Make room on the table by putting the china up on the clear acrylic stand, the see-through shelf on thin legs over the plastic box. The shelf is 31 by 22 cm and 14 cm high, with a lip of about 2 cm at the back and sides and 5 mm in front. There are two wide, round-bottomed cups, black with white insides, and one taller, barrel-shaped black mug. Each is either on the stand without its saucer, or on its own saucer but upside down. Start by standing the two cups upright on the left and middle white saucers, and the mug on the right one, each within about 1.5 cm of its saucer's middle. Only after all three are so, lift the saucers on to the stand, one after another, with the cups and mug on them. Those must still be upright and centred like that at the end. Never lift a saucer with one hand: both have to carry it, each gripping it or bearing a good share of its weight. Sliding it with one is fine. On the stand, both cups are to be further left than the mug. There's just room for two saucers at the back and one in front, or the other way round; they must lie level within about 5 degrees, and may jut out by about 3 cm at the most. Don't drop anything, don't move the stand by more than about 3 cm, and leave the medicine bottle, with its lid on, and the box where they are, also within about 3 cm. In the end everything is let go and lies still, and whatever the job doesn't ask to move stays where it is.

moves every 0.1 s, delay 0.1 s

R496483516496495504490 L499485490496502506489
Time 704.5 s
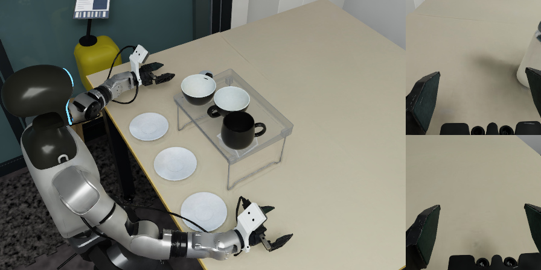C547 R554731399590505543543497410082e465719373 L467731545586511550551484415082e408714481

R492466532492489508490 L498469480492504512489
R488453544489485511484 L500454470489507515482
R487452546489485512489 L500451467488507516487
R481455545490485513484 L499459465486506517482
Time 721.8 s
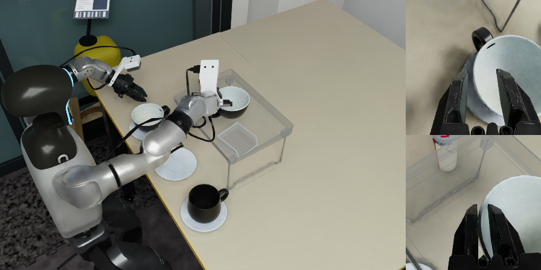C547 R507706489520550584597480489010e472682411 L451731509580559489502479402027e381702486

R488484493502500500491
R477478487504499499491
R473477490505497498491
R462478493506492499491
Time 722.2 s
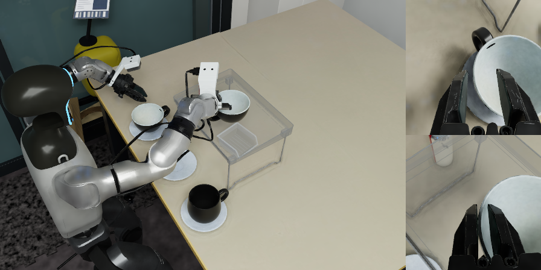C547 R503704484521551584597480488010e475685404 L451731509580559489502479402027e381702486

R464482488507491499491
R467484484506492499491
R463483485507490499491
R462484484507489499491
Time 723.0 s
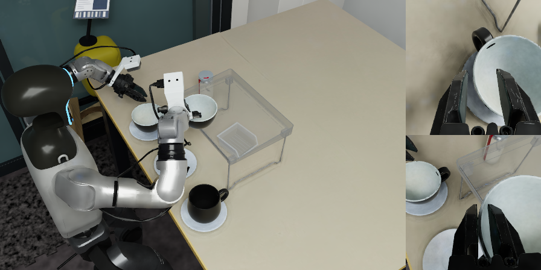C547 R478701471502545589598481508010e479694390 L451731509580559489502479402027e381702486

R465491480506490500491e498515488
R465495480506490500491
R474496485505493500491
R484508491503495499491
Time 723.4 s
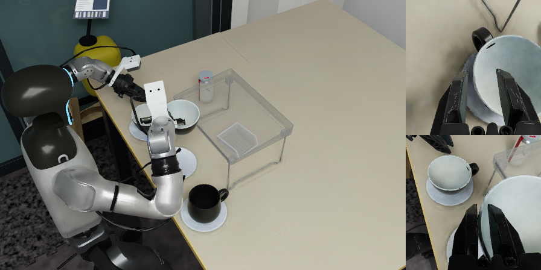C547 R464702464490543590596480520010e478699385 L451731509580559489502479402027e381702486

R492521496501497499491
R496524499500498499491
R497526501500498499491
R500529503500499499491
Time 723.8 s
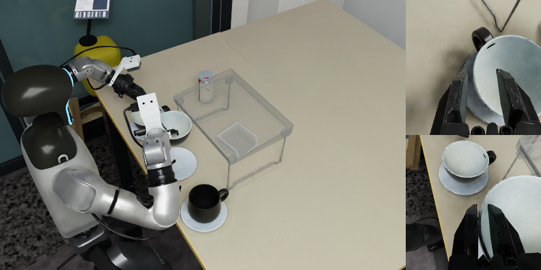C547 R461711462486546588595481525010e476704381 L451731509580559489502479402027e381702486

R502533503499499499491
R501531504499499498491
R503527504500499498491
R502524503500499499491
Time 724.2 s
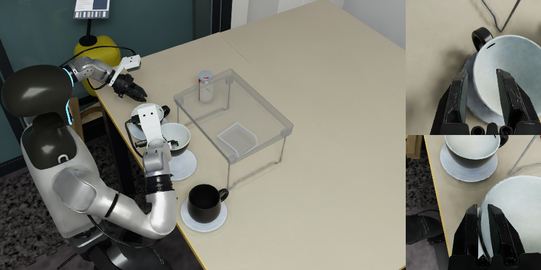C547 R460725461485550585594482527010e474708379 L451731509580559489502479402027e381702486

R503518503
R503509503
R503506503
R503505503502501499491
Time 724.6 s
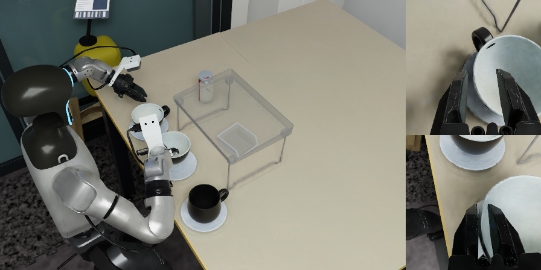C547 R460731461484551584594482529010e472710377 L451731509580559489502479402027e381702486

R503506503
R503504503
R502503504
R501503503
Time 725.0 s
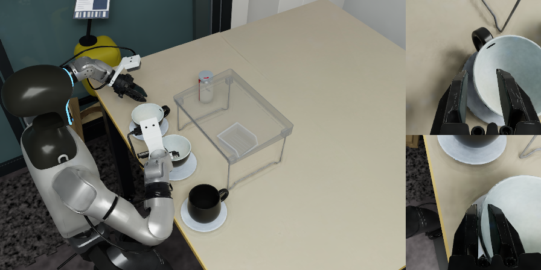C547 R460735461485553584594482528010e471711377 L451731509580559489502479402027e381702486

R501503503
R502501503
R502498504
R502496504
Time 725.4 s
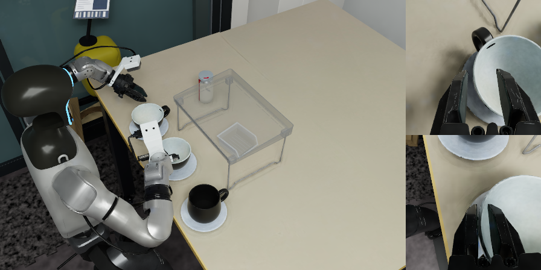C547 R460738461485553584594482528010e471712376 L451731509580559489502479402027e381702486

R501495504
R501495503
R501494503
R501494503
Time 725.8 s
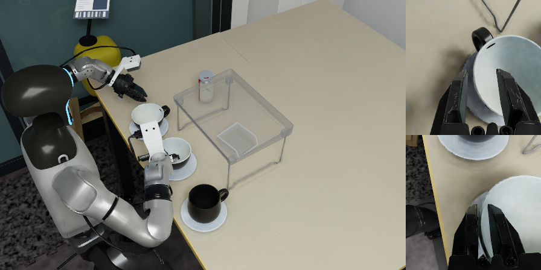C547 R460738461485552584594482528010e471712376 L451731509580559489502479402027e381702486

R502494503
R502495502
R501497501
hold
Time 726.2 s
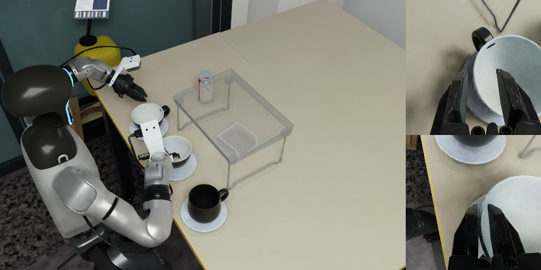C547 R461736462485551585594481528010e470712376 L451731509580559489502479402027e381702486

hold
hold
R500506501501499500491
R501512503
R501514503
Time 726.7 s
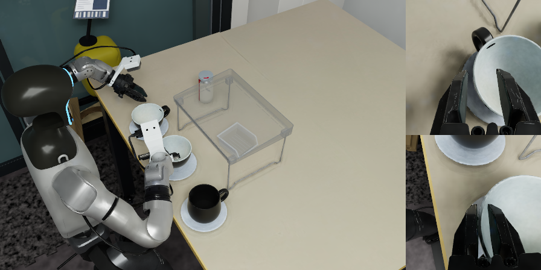C547 R461737463485549586594480527010e470713376 L451731509580559489502479402027e381702486

R500513501
R499507499
R499504499
R499503499500500500519
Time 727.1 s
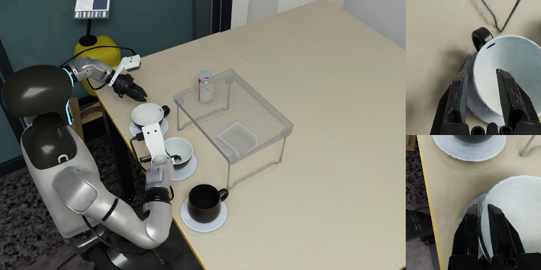C547 R461740463485549586594480528010e469714376 L451731509580559489502479402027e381702486

R499503499500500500519
R499504499499500500514
R499505498
R499505498
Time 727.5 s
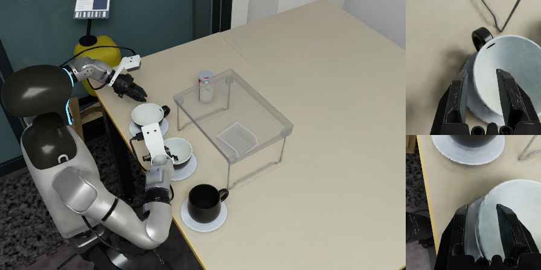C547 R461739463485548587594479527027e469714376 L451731509580559489502479402027e381702486

R499504498
R500502499
R500495496 L502492487505503495500
R501488492 L505485474511505490500
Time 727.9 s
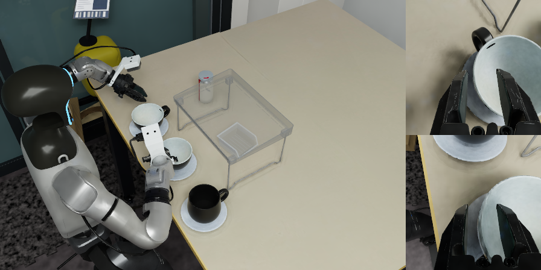C547 R461740463485549586594480528027e469714375 L451732508580559490502480402027e379702485

R501488494 L507482477510505490500
R502478491 L511475475512506487500
R503470487 L510476472513505486500
R502475489 L507482475510505489500
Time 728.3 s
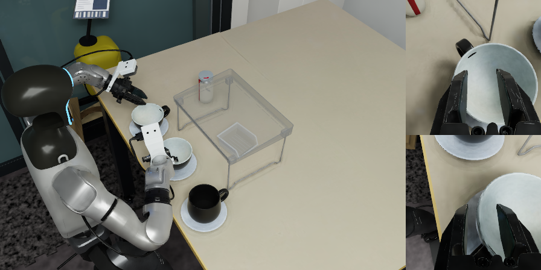C547 R463734459486550586594479527027e470711373 L453727499586551492495493400027e375704483

R500482486500494494500 L508480476511505488500
R501488480499490488500 L507481474513506487500
R503487475499486482500 L506486472516509488495
R502486476499485481500 L505490476518510490495
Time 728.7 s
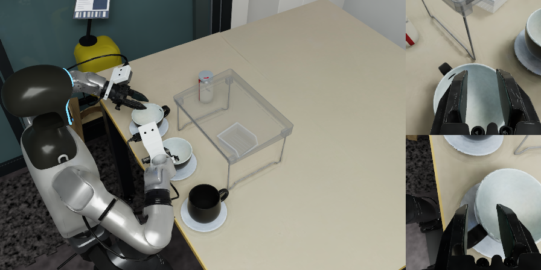C547 R463730451484554583588470537027e471705367 L455721490591539491487508401025e372706480

R502487477499485481494 L503500483519512493500
R502488477499485481494 L501509485519513496500
R503493481500486480494 L501513487520514498500
R504498485501487480500 L500515488519513499500
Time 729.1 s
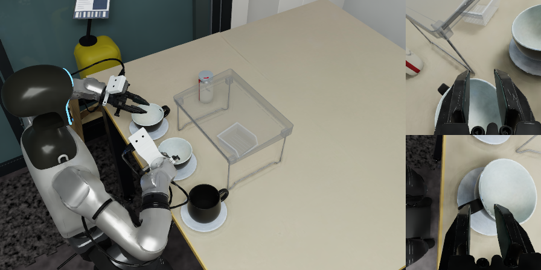C547 R463728442482560578572453552021e470698360 L457720486593535486475531409023e370707479

R505506492502488479500 L500516488519513499500
R507512495503489478500 L499515488519514499500
R507518496503490477495 L499516488519514499494
R509519496503491477495 L500515488519514499494
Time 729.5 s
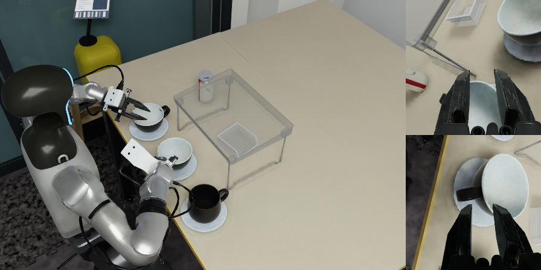C547 R465732439487561578550436558018e468696356 L457724482591538480462551423020e370708479

R508519496502491477500 L500515487519514499500
R508519496502491477500 L500515487519514499500
R508520496502491477500 L499516486519514499500
R508521496502491478500 L499515487519514499500
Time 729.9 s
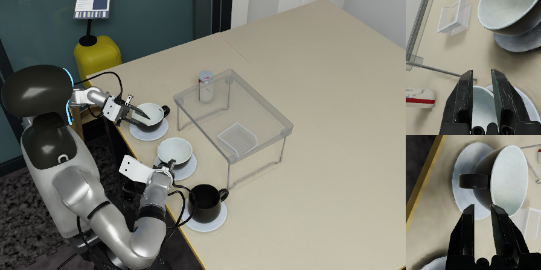C547 R469739438495560580524423559015e467697355 L458728479588541475453568444017e372708479

R508521496502491478500 L499515487519514499500
R507521495502491478500 L500515487519514499500
R507521495502491478500 L499516487519514499500
R506520495502491478500 L499516487518514499500
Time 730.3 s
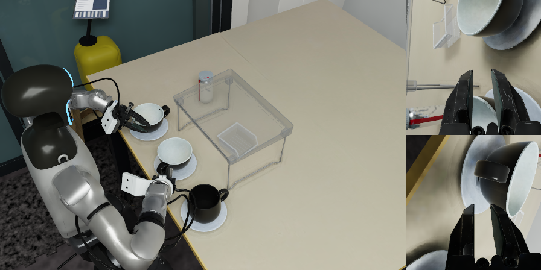C547 R472745438502557582497418557015e466699354 L458731475584546472447579469017e373708480

R504514497501494485500 L499516486518514499500
R501508497499497493500 L499515486518514499500
R500504498 L499515486518514499500
R500503498 L499515487518514499500
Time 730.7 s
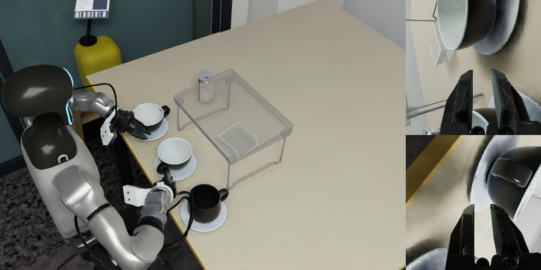C547 R474748437505556583483419556015e465701354 L458735471580551470445584497017e375709481

R500503498 L499515487517513499500
R500503498 L499513488514511499500
R500502498 L499511489512510499500
R500502498 L500506491507507499500
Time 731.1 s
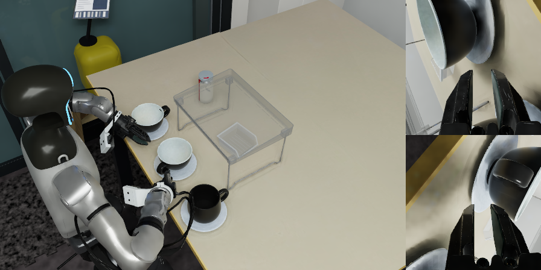C547 R474749437505556583483419556015e465701354 L458739468577556470448583520017e377709481

L500506491506506500500
L500506490507507499500
L499508489509508499500
L499507490508508499500
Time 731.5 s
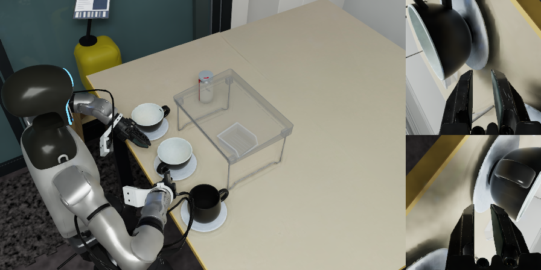C547 R474749437505557582484419557015e465701354 L458741466575559470450581532017e378710482

L500504492504505500500
L500502494501503500500
L500502495
L500501495
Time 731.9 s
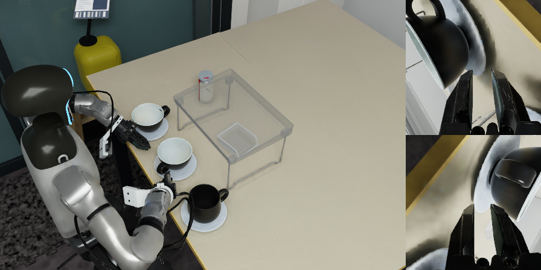C547 R474749437505557582484419557015e465701354 L458741465574560470451579537017e378710482

L500501495
L500500496
L500500497
hold
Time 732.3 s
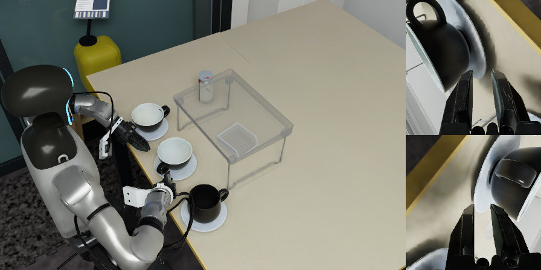C547 R474749437505557582484419557015e465701354 L458742464574560468452579537017e379710482

hold
hold
R501506505 L505505500
R501513509 L510511499
R502517512 L512516499
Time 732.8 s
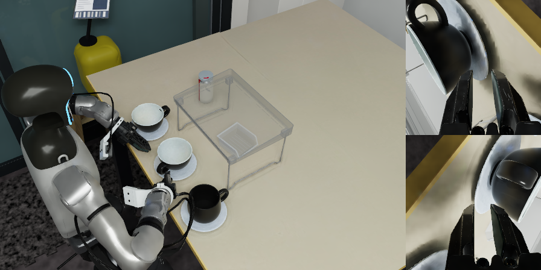C547 R473751438504556583484419556015e465702355 L460743463574559468453580537017e380712481

R503518511 L511518499
R504512512 L511513498
R503507513 L511508497
R503502515 L511505496
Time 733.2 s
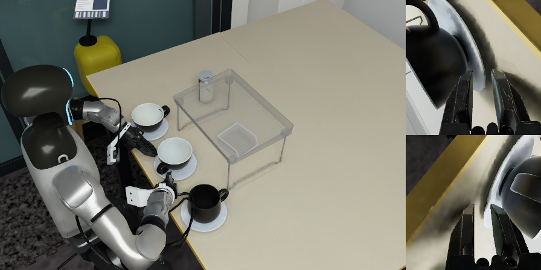C547 R474756442504556582484419556015e466707359 L465747462574559468453580537017e385716481

R503501515 L512504496
R502501509 L508502498
R501501503 L503502500
R501501500499500499485 L500500501500499500483
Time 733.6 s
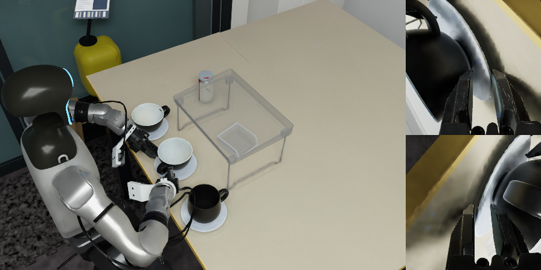C547 R475756446504556583483419556015e467709362 L468748461574560468452579537017e388717480

R501501500499500499485 L501500501500499499483
R500499502500499499491 L502497499500500498492
R500499502500500500491 L502497499500500499492
R500499501500500500491 L501497499500500499492
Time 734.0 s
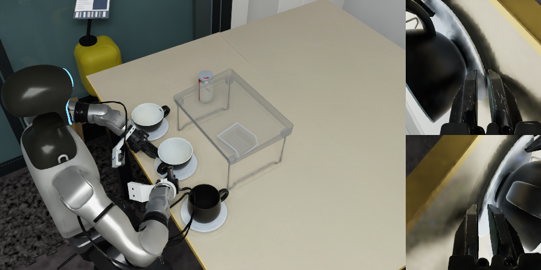C547 R475756446505557582483419557009e467709362 L467748461574560469451579537009e387717480

R499492501 L501490499
R499484500 L500483498
R496472498 L497471495
R493464495 L495463493
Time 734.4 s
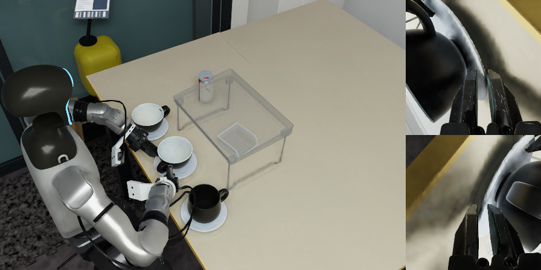C547 R474753445505557582483420557010e467706361 L467744461574561470451579537009e387716481

R490457493 L491455491
R488453491 L489452489
R491450493 L492448491
R494449494 L496447492
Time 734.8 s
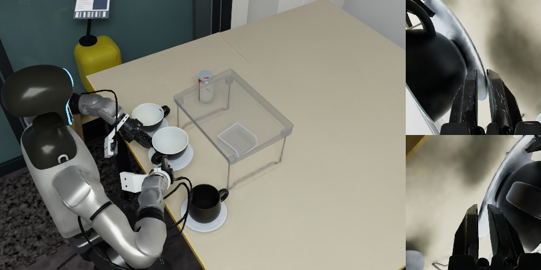C547 R471737442505557582483420557010e468699357 L464729458574560470451579538009e386711484

R500448498e502479496 L502446497e516487509
R504448500e503481500 L506447499e522487509
R510450504 L511450503
R513453505 L514453504
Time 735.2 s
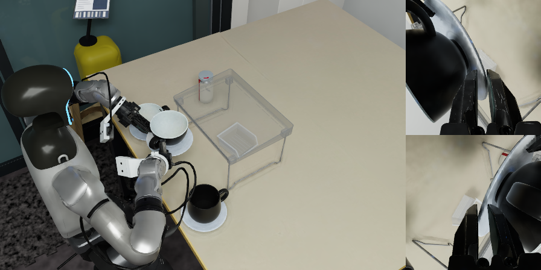C547 R473719442507557582482420557010e470692357 L466711458574560471451578539009e392706487

R521470511 L523469510
R529482515 L531482515
R523494513 L525494512
R525498514 L527498513
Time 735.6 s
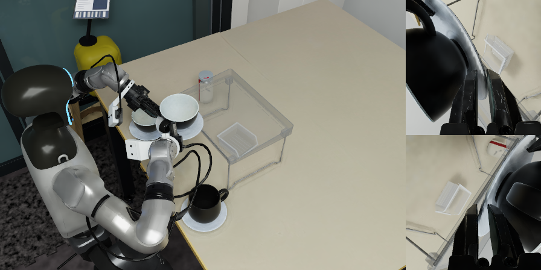C547 R482711446506558581484420558010e473690362 L474703462574561470450579537008e402701488

R529499516 L531498516
R529498517 L531498517
R530499517 L532499517
R531499518 L533499518
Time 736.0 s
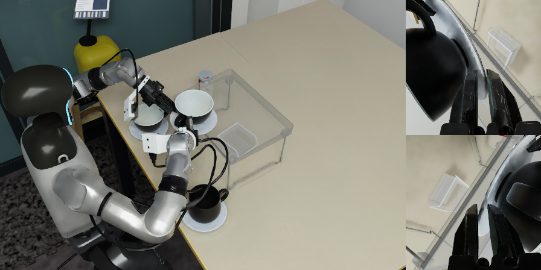C547 R491712451506558581485420558010e476691369 L484704467573561470450579536008e409700487

R527499516 L529499516
R523502514 L524502514
R519502512 L521502512
R517501511 L519501511
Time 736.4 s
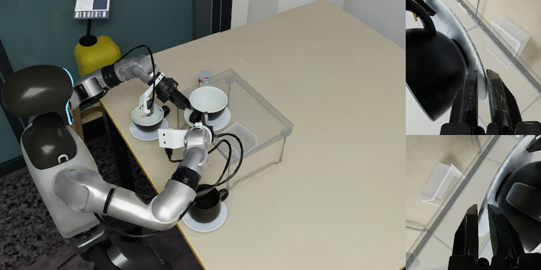C547 R500714456506558581485420558010e478691377 L493706472573561469450579536008e416697485

R512499508 L513499508
R509499507 L510499507
R508498507 L509498506
R507498506 L509498506
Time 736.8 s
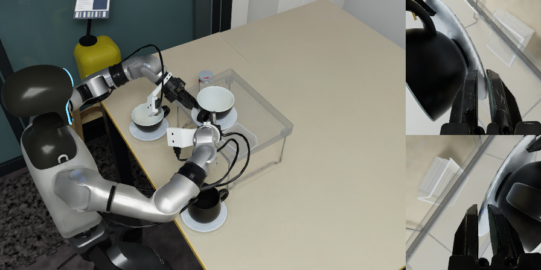C547 R504716459505558581485420558010e479691381 L497708474573561469450579536008e420696483

R506498505 L508497506
R506497505 L508497505
R506497506 L508497506
R505497505 L507497505
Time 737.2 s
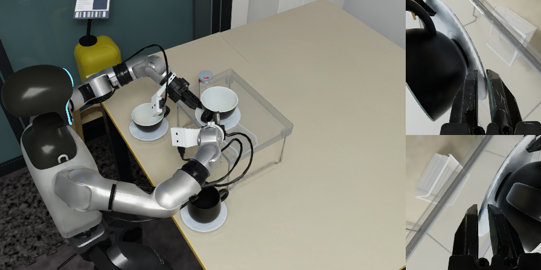C547 R507717460506558581485420558010e479691384 L500709476573560469450579536008e423694482

R503496504 L504496504
R501494503 L502494502
R500493502 L501493502
R499493501 L501492501
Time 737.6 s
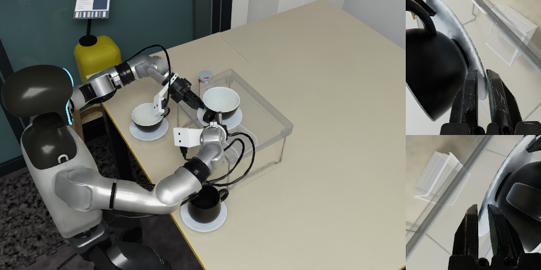C547 R508718461505558581484420558010e479691386 L500710476573560469450579536008e424693481

R499492502 L501492501
R499493501 L501494501
R499495501 L501495501
R499497501 L501497500
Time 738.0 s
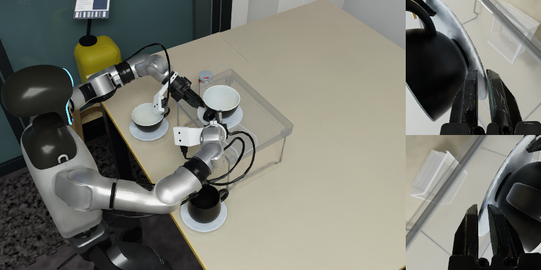C547 R508717461506558582484420558010e479690386 L500708477574560469451579537008e425692481

R499498500
hold
hold
hold
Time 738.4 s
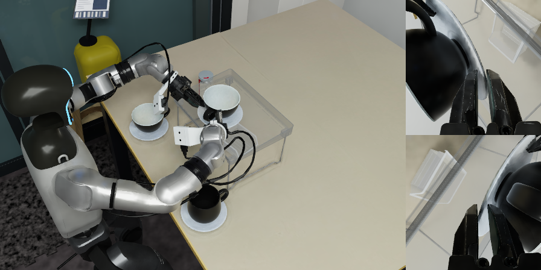C547 R508716461506557582484420557010e479691386 L500708477574560469451579538008e424692481

R498503501 L499504501
R498507502 L498508501
R497511502 L498512502
R497513503 L498513502
R497509503 L498510502
R498505503 L499506502
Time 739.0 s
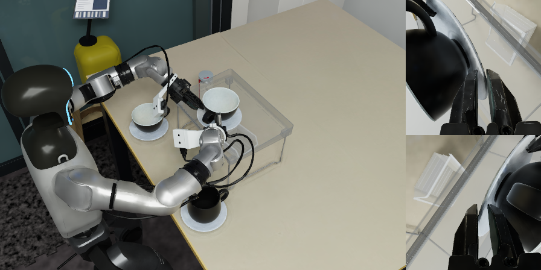C547 R507720461505557582484420557010e479692385 L500711477574560469452579538008e424694481

R499502502 L500503501500500500514
R499502502 L500503501500500500509
R499502502 L500502501499499500505
R500503501 L500502502
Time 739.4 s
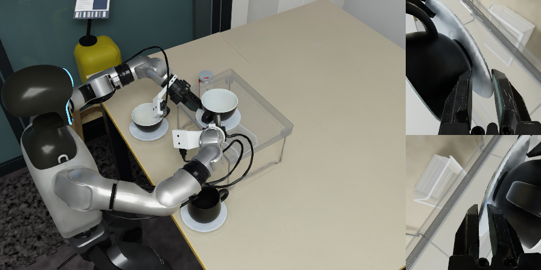C547 R507720461505557582483420557009e479692385 L500712477574560469452579538017e424694481

R500503501
R500502501
R500502500
R500502500 L493498502
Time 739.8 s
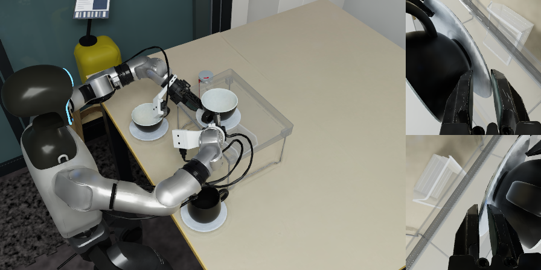C547 R507720462505557582483420557009e479692386 L500712477574560469452579538017e422694482

L486496505
R501502501499505502492 L476488508
R503502502499511504492 L470483509
R503501503499513505492 L471485508
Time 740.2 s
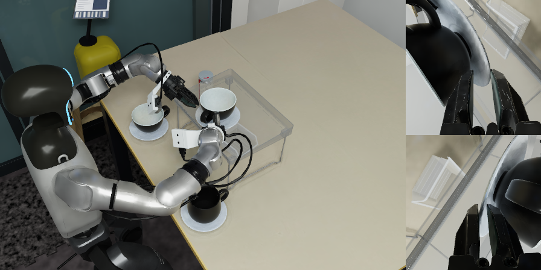C547 R506720463507557582485419557008e479693386 L493707481575559470452580537016e417695485

R505501502499514505493 L470490510
R506501500499515505493 L467495514
R507502500499516506493 L462498518
R507502498499512504493 L474499511
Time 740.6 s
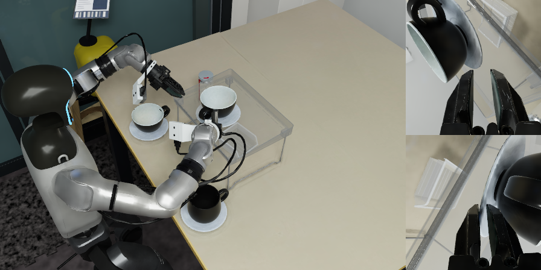C547 R506719465515557581497419558007e479695385 L482704487575559470452580537016e408695488

R508502498499513504493 L474509505
R508503497499514505494 L470519503
R509503497499517506494 L463523505500499502500
R512503498499515505494 L465519503
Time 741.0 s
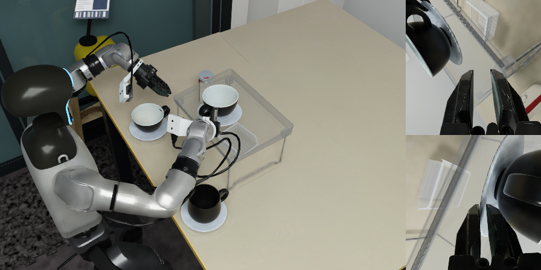C547 R506719467521558579508418557007e478696387 L472709489574560470451579536016e398696489

R515503498498514504494 L465518503501499500500
R518504498498513503494 L465519504
R521504499498511502494 L464520505502499500500
R523504499498509501494 L464520506
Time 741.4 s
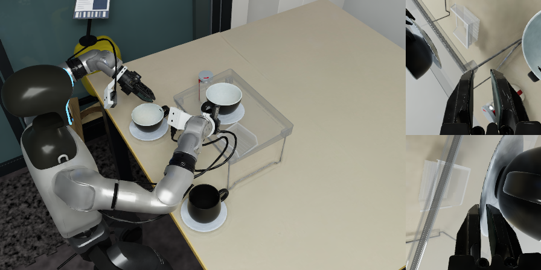C547 R508719469526558577516419556007e478696390 L460715490575559471451580534016e385697488

R524504499498507500494 L463519507502499500500
R524504499498507500494 L464519507502498500500
R524504500498506500494 L463519508
R523505500498506500494 L464519508
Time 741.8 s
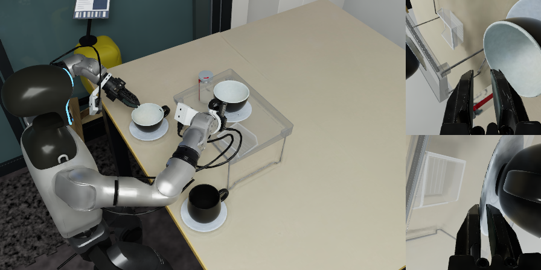C547 R514719472529559576519419556007e478694395 L447723492576558472451581532016e376698485

R524505499498506500494 L466523511502498501500
R525505499498507500494 L468529514502497502500
R523506499498506501494 L472529513501496503500
R517506495497506501494 L478535516501496504500
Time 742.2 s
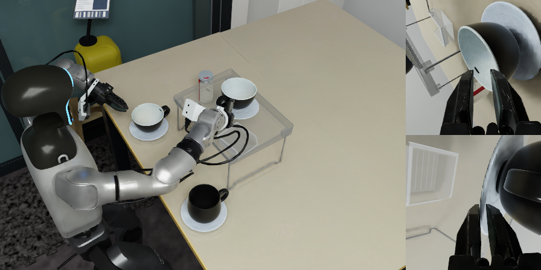C547 R519718475531558575521419555007e477691401 L438729495579555474453582532016e372703481

R511507492497504501494 L483541517501495505500
R508506491497504500494 L486545518500495506500
R508505491497504500514 L485533512500496508500e502503500
R508505491497504500512 L487522505500498508500e497496501
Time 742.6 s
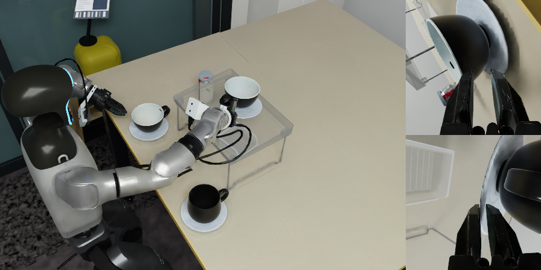C547 R520720474532560573522420556009e476689403 L436739501581555478452582530016e374709480

R507503493499503499509 L490513500500499506500
R504500497 L493509497499500504500
R503500498 L493508498499500504500
L492508498499500504500
